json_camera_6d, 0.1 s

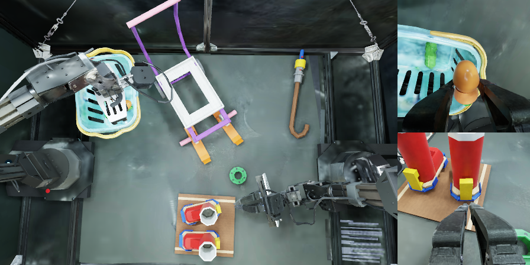R 120 223 771, -91 27 32, -24 -96 14, 0. L -218 -70 689, 3 26 96, 38 89 -25, 26. Camera 866, -1 -15 -99
{"right": {"position": [0.120, 0.223, 0.771], "rotation": [-0.343, -0.052, -0.938, -0.241, -0.960, 0.141], "gripper": 0.000}, "left": {"position": [-0.218, -0.070, 0.689], "rotation": [0.925, -0.372, 0.077, 0.379, 0.890, -0.255], "gripper": 0.026}}

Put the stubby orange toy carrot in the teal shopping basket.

{"right": {"position": [0.120, 0.222, 0.771], "rotation": [-0.343, -0.051, -0.938, -0.243, -0.960, 0.140], "gripper": 0.000}, "left": {"position": [-0.231, -0.105, 0.691], "rotation": [0.945, -0.324, 0.035, 0.324, 0.920, -0.219], "gripper": 0.000}}
